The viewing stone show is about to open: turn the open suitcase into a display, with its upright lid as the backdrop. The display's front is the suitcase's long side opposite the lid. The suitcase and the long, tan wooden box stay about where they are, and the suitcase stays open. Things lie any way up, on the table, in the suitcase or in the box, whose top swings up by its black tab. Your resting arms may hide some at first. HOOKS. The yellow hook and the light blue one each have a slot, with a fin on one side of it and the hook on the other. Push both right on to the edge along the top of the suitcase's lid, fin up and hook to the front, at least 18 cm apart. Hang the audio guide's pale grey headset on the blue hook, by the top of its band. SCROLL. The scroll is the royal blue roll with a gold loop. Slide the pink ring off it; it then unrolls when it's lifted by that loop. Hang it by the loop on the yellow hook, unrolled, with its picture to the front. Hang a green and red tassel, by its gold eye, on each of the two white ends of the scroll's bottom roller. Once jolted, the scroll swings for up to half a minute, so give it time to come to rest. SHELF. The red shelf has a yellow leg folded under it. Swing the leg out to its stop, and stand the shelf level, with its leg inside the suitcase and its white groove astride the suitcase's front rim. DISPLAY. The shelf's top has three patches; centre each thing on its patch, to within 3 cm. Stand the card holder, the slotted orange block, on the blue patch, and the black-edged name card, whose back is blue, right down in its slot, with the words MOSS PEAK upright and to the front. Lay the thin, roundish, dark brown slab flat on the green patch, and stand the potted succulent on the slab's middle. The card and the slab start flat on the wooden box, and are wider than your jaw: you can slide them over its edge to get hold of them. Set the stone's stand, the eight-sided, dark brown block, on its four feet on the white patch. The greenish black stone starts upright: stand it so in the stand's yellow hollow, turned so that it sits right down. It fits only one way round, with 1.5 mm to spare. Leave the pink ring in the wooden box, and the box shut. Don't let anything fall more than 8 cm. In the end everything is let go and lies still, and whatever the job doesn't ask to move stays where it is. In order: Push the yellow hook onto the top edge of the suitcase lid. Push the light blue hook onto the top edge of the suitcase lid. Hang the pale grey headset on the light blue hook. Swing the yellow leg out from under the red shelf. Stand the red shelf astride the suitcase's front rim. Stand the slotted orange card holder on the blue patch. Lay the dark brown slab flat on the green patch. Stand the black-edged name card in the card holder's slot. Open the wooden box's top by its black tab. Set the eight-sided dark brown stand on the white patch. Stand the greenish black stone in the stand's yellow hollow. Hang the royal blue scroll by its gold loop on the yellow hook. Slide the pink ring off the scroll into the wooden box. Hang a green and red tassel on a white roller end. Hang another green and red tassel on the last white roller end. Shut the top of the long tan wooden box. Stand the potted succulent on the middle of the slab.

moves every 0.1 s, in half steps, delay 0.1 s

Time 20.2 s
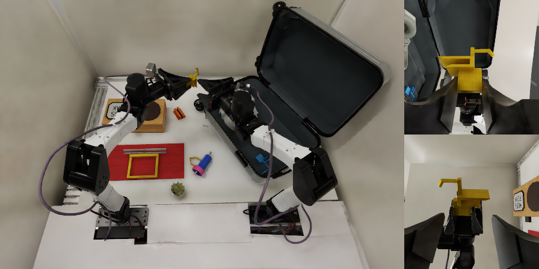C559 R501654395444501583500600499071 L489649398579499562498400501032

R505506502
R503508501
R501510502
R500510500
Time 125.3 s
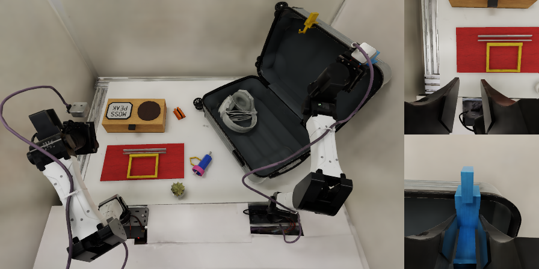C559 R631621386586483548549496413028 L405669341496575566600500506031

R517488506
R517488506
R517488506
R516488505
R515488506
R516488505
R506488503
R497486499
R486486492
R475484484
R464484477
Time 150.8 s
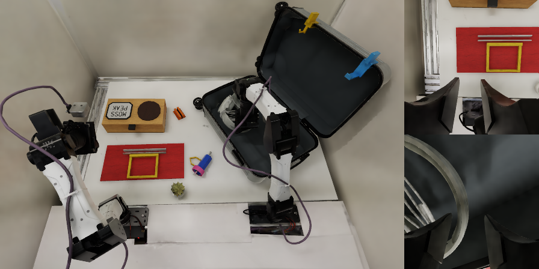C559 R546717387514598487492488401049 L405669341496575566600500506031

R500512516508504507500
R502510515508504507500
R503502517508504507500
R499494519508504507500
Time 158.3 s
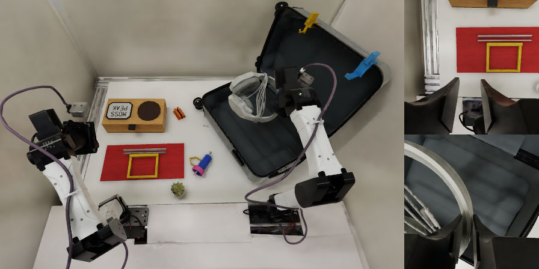C559 R578665381534570563584508446013 L405669341496575566600500506031

R539394524545476458490
R538388522547480457490
R539386520546482456490
R540384514546484456490
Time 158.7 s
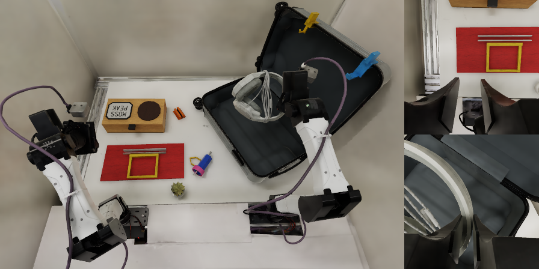C559 R583656380537555575591495459013 L405669341496575566600500506031

R541380511545486454490
R541378507547490453490
R540376502547492453490
R538376499546494451490
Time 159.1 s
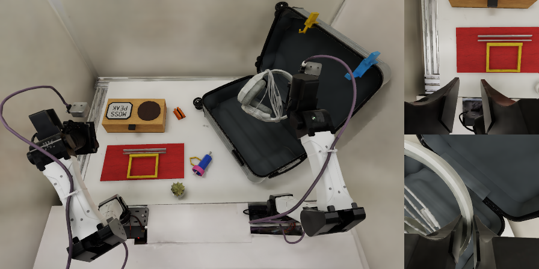C559 R588647378540538584592478466013 L405669341496575566600500506031

R540374493546498451490
R540372489545500449490
R540372485545504449490
R542374481543508450490
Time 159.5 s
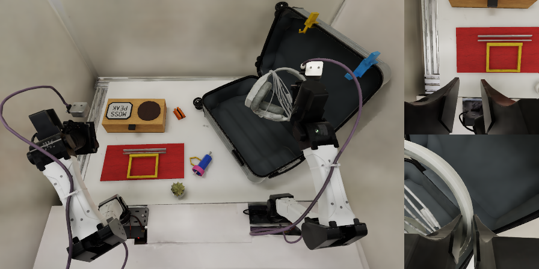C559 R594637375543519588585459467013 L405669341496575566600500506031

R542376476542510449490
R543382471540514450490
R543386466538516449490
R543394466534520451490
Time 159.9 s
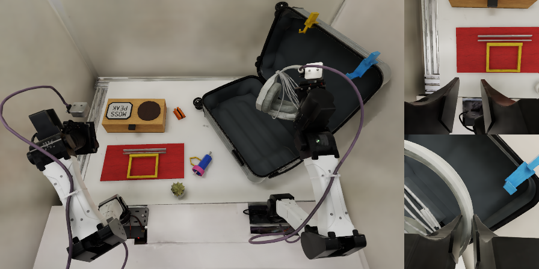C559 R599629372548501588572442461013 L405669341496575566600500506031

R542400469531522453490
R532414475529518465490
R529426479525518467490
R528436480522518469490
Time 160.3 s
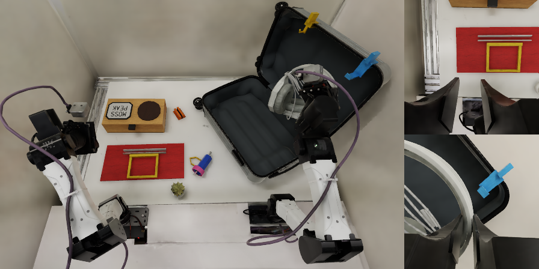C559 R604624369554489584555429455013 L405669341496575566600500506031

R528442480521518472490
R526446481521518477490
R522446483520516479490
R521450484520514482490
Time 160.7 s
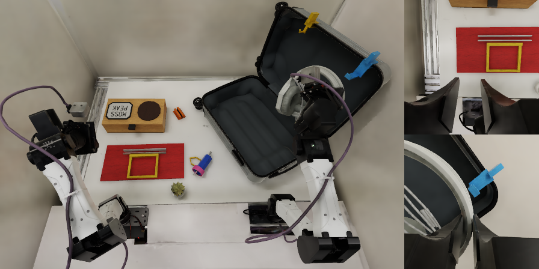C559 R608624369558484580542422453013 L405669341496575566600500506031

R522454485518514483490
R522460490515514482490
R514460492517510486490
R507460496518504492490
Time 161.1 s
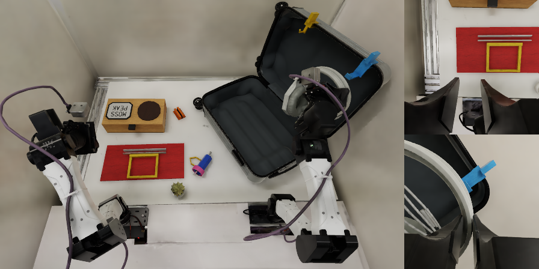C559 R611623367562480576532418452013 L405669341496575566600500506031

R502460496520500495490
R502460495521500497490
R500460496521500497490
R500462496520498498490
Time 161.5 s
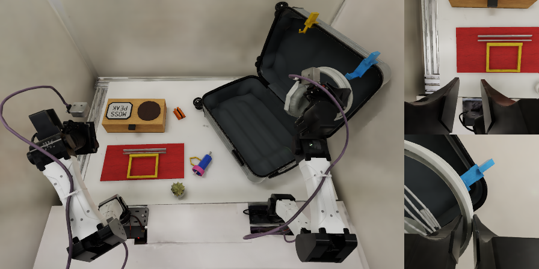C559 R611623367563479575531418451013 L405669341496575566600500506031

R500466496518498499490
R501472497515498498490
R497476499513498499490
R496480500511498499490
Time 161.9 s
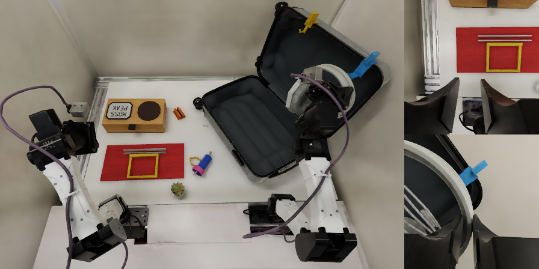C559 R612620367563475573530421447013 L405669341496575566600500506031

R496486500506498499490
R496492500
R497498502
hold
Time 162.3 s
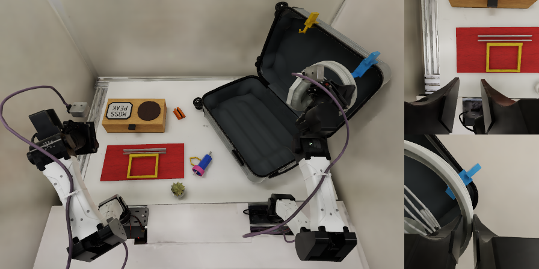C559 R612618367563472572530422444013 L405669341496575566600500506031

hold
R505498504
R514496508
R524496514497498499490
R533492518499500498490
R533488518
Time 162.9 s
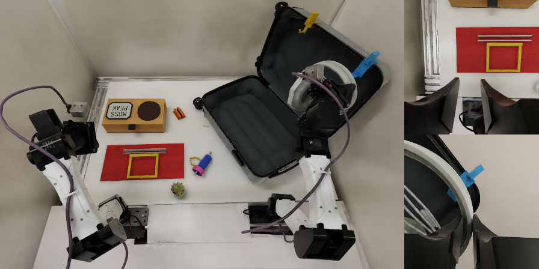C559 R615619369563473573528420446013 L405669341496575566600500506031

R529484518
R528484516505494502490
R528484514505496502490
R527486512505496502490
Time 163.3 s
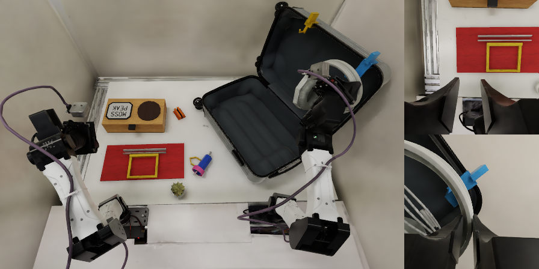C559 R620620372562474574527419448013 L405669341496575566600500506031

R523484512508496502490
R519484510508496502490
R513484507508498502490
R512484505506498503490
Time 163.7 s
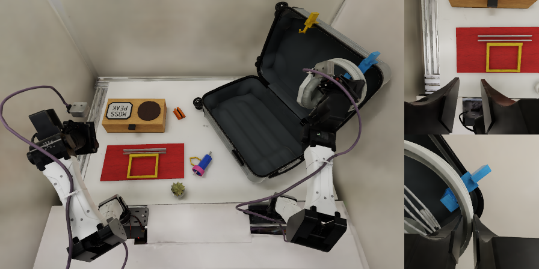C559 R623620374562473574528419448013 L405669341496575566600500506031

R514486504506500503490
R518486504506500503490
R518488504506500503490
R514488501506500503490
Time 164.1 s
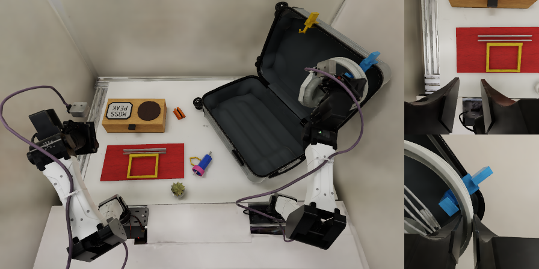C559 R625620376561473575528419448013 L405669341496575566600500506031

R509486500506500503490
R504482495509500504490
R504480491509502504490
R504480491509502504490
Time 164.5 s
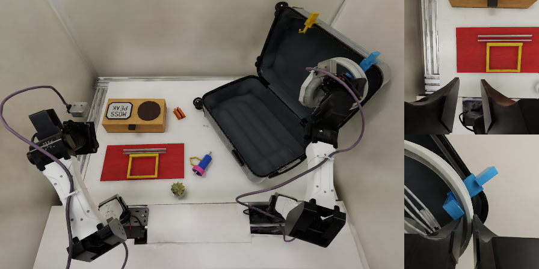C559 R626621377561474575529419449013 L405669341496575566600500506031

R504478491508502502490
R504480491508502502490
R504486491505502502490
R503494494
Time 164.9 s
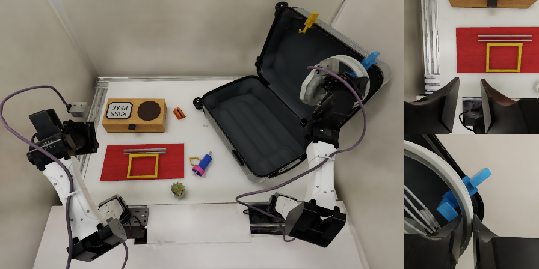C559 R626619376561472574529421446013 L405669341496575566600500506031

R502500496
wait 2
R501504497
R501508497
R501514497500502500490
R502520499
R500526500
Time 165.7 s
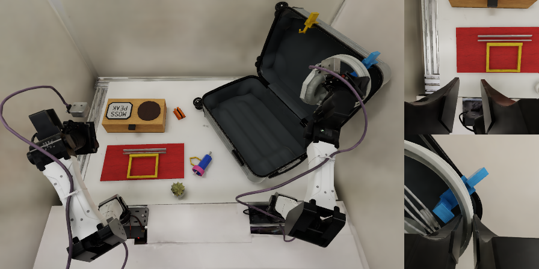C559 R626618376561472574529421446013 L405669341496575566600500506031

R498534501
R499538503
R499540503
R500536500496502500490
